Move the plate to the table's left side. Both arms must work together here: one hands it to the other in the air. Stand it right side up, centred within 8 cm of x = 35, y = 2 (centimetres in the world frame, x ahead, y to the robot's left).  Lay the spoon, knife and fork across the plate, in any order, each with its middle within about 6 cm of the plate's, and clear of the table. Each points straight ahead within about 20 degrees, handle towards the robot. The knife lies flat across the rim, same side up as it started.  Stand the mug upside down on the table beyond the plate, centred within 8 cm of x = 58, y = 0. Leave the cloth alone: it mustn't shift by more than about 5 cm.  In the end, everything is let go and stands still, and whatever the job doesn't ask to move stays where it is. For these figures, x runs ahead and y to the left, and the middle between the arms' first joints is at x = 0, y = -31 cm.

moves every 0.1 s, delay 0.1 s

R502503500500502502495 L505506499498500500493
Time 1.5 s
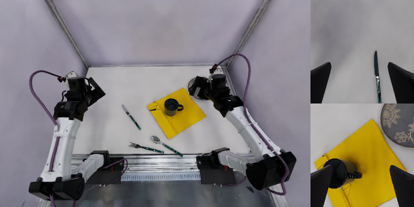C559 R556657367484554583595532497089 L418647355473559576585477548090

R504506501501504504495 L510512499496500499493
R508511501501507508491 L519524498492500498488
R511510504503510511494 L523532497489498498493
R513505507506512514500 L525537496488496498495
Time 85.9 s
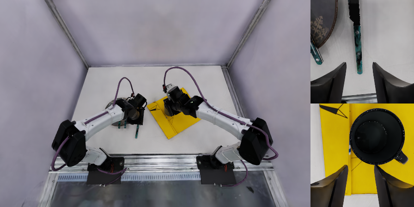C559 R521682351472579554587497550041 L471697336510595529599495484042

R489485495504493506500 L499496507504498502500
R489485496504493506500 L499497506503498502500
R489485496504493506500 L499497506503498502500
R489485496504493506500 L499497506503498502500
R489485496504493506500 L500497506503498502500
R489485496504493506500 L499497506503498502500
R490485497504494505500 L499497506503499502500
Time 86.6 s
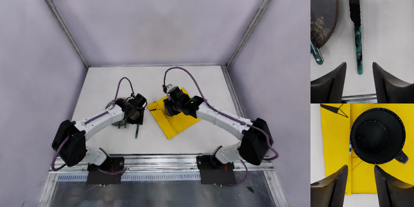C559 R521681350470579554586497551041 L471696336509595530599495485042

R491489499503496504500 L500497506503499502500
R492494500502497503500 L499497506503499502500
R494498501 L500497506503499502500
R494498501 L499497506503499502500
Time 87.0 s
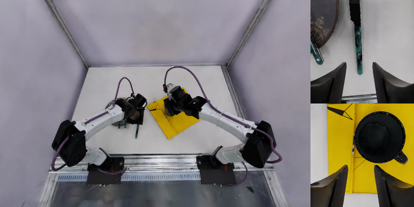C559 R521679350467577555585499553041 L471696336509595530599495485042

R495498501 L499497506503499502500
R495499501 L500497506503499502500
R495499501 L499497506503499502500
R495498501 L499497506503499502500
R496499501 L499497506503499502500
R496499501 L499497506503499502500
R496499501 L500497506503499502500
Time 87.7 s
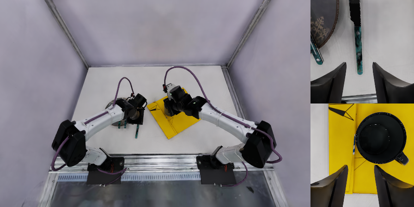C559 R520678350466577554584499554041 L471696336509595530599495485042

R496499501 L500497505503499502500
R496499501 L500498504
R496499501 L500500502
R497499500
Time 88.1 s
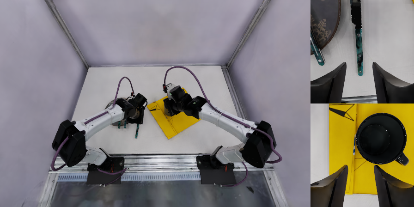C559 R520678350465576555584499554041 L471696337508595532599497485042

R497499500
R497499501
R497499501
R497499501
R497499501
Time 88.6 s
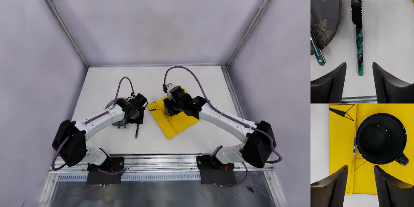C559 R520678350465576555584499554041 L471696337507594532599497486042

R497499501
R497499501
R497499501
R498499500
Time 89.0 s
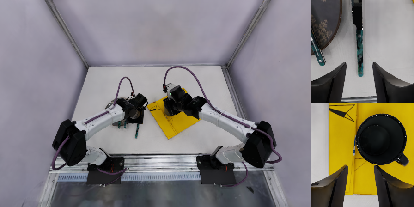C559 R520678350465576555584499554041 L471696338507594532599498486042

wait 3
L500505500
L500510500
L500521500500499500500
L499529499500498500500
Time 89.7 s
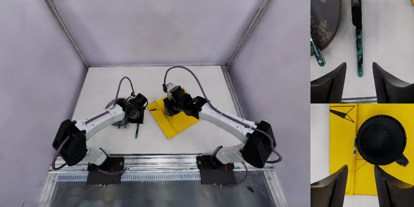C559 R520678350465576555584500554041 L471696338507594533599497486042

L497534496
L496531496
L498525498
L499520499501498499500
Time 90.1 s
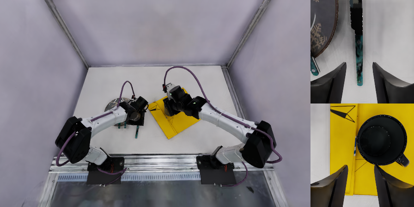C559 R520678350465576555584500554041 L471704338506595532599498487042

L498516499
L498515498
L497515497
L496517496
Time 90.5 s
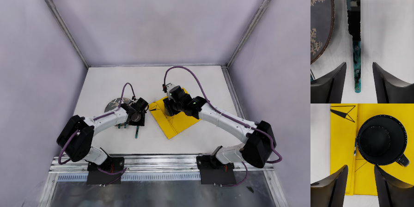C559 R519678350465576555584500554041 L472706339507594534599497489042

L495516495
L495515495
L495514495
L495512495
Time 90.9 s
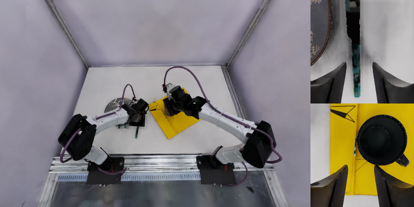C559 R519678350465576555584500554041 L472709339507594534599497489042

L495511495
L495509495
L494509494
L494509494
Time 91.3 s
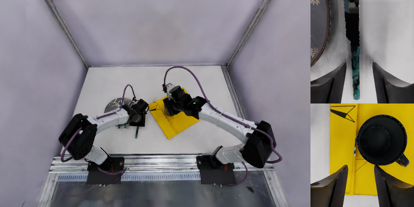C559 R519678350465576555584500554041 L472710339507594534599496489042

L494509493
L494509493
L493509493
L493508493
L494508493
L494508493
L494508494
L494508494
L494508494498500502460
L494508493498500502460
L494508494498500502473
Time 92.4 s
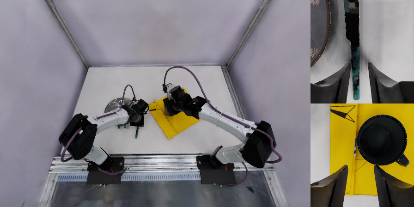C559 R519678350465576555584500554041 L472710339507594534599496489020

L494508493498500501489
L494508493498500501489
L494508493498500501489
L494500493
L494492493
L491477495
L488463497
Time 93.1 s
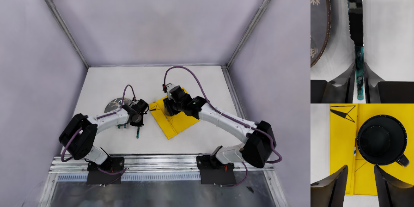C559 R519678350465576555584500554041 L472710339507594533599497489012

L489458500
L480461509501500499490
L466472511500499500490
L459481511
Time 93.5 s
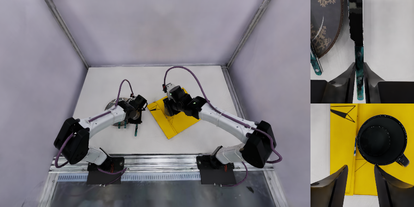C559 R519678350465576555584500554041 L469700340506594534600497491012

R500500501 L459484513498501500490
R499501501 L462485515500502498490
L461485518501503498490
R499501501 L471486514501504497490
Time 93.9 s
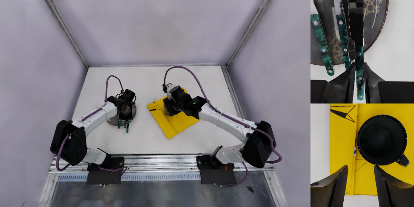C559 R519678350465576555584500554041 L455698345502595532600500497012

R494503508500501500500 L472486515502504497490
R489505514 L471486517502504497490
R484507519500502500500 L464486520502503497490
R485502519 L471488517502503498490
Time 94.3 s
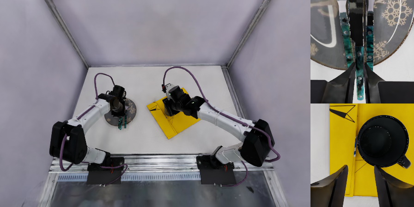C559 R519680351466577554584499554041 L444697350501595532600499499012

R482499524502503502500 L472492517501504498490
R479499529503504502500 L472497516500505498490
R480499527503504502500 L475498514500504497490
R487508521503504502500 L482504511501504497490
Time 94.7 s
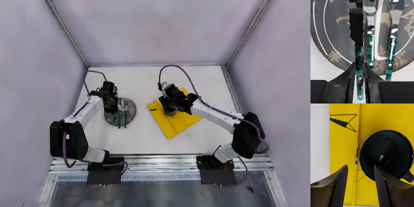C559 R514683356466578553584499554041 L434696354500595532600500501012

R494513513502504502500 L493510509502505497490
R497516510503503502500 L500514508502505497490
R500523507501503501500 L500517506502504497490
R503527504500503499500 L500518502501503497490
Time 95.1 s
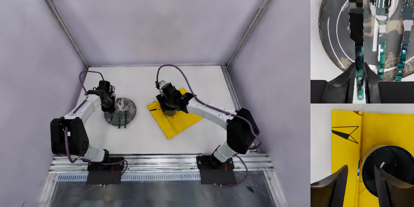C559 R510685360465576555584500554041 L430698357501595532600500499012

R502523504500503499500 L500515501501502497490
R502517505501503500500 L500512502502502497490
R502513504501503500500 L500509502502502498490
R503513504501503500500 L500509501501502498490
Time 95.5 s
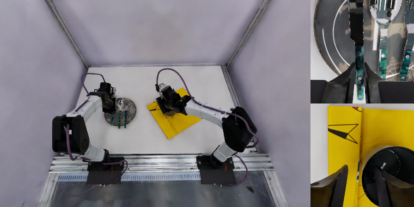C559 R510691360465576555584500554041 L430701357501595532600500499012

R503514503500503499500 L500509500501502498490
R504517503500503499500 L500511499500502498490
R504516502499503498500 L500511498500502498490
R505513502499503499500 L500508499500502498490
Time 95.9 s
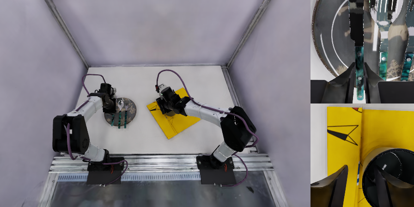C559 R510693360465575556584500554041 L430703357501594533600499498012

R504509502500503499500 L500506500501502498490
R504507502500503499500 L500504499501502498490
R505508502500503499500 L500504499500502498490
R505507502500503499500 L500504498500502498490
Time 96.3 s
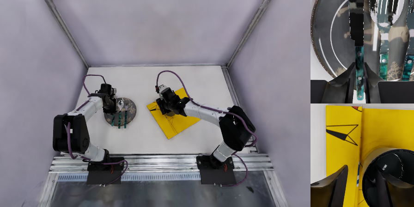C559 R510694360465575556584500554041 L430704357501594533600499498012

R505507502499503498500 L500504498
R505507501499503498500 L500503498500502498490
R505507501499503498500 L500503498
R505507501499503498500 L500503498500502498490
R505507501499503498500 L500503498
R505507501499503498500 L500504498
R505506501499503499500 L500503498
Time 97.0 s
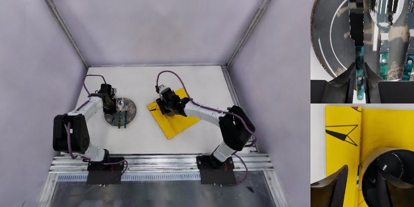C559 R510695360465575556585500553041 L430704357501594533600499498012

R504504501
R503503500
R503502500
R503502500
